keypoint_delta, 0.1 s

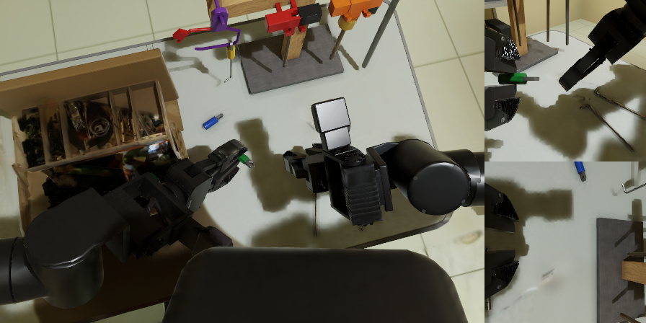R 125 732 193, -17 87 45, 96 5 28, 22. L -10 656 165, 59 61 53, -31 78 -55, 15. Camera 780, 0 97 23, 100 0 0

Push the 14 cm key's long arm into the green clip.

R500500497500504494510504494 L496498497512480513502501496
